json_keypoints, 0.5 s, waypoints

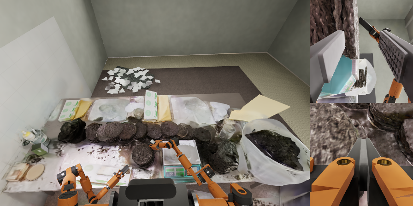R 555 46 215, 42 49 -76, 76 -65 0, 0. L 356 238 213, 73 -68 0, 0 0 100, 41. Camera -60 -20 1447, 69 0 -73, -3 -100 -3
{"right": {"points": [505.0, -13.8, 306.3, 547.8, 52.1, 215.0, 563.0, 39.1, 215.0]}, "left": {"points": [268.7, 319.9, 213.0, 356.2, 237.7, 243.4, 356.2, 237.9, 182.3]}}

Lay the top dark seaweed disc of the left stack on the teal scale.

{"right": {"points": [484.6, 3.8, 306.6, 527.3, 69.6, 215.3, 542.5, 56.6, 215.2]}, "left": {"points": [268.7, 319.8, 213.0, 356.2, 237.6, 244.2, 356.2, 237.8, 181.4]}}
